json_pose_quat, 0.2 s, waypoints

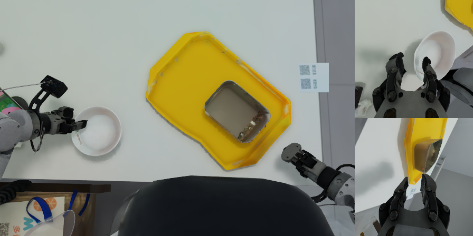R 272 -288 83, 54 62 -57, 37 43 82, 33. L 354 317 63, 25 -51 -82, -41 -83 39, 45. Camera 185 20 1040, 19 0 -98, 3 -100 0
{"right": {"position": [0.272, -0.288, 0.083], "rotation": [0.164, 0.310, 0.831, 0.432], "gripper": 0.033}, "left": {"position": [0.354, 0.317, 0.063], "rotation": [0.241, 0.939, -0.171, 0.175], "gripper": 0.045}}

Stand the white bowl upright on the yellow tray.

{"right": {"rotation": [0.164, 0.310, 0.831, 0.431], "gripper": 0.034}, "left": {"position": [0.353, 0.315, 0.059], "rotation": [0.241, 0.939, -0.170, 0.174], "gripper": 0.046}}
